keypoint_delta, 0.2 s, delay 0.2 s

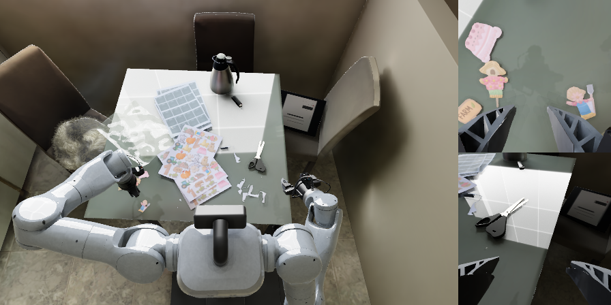R 274 1094 484, -25 60 76, 96 3 28, 79. L -410 1142 449, -1 100 0, 62 0 -78, 34. Camera 1183, 0 87 49, 100 0 0

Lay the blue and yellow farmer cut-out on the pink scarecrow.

L527501431517500510488500492
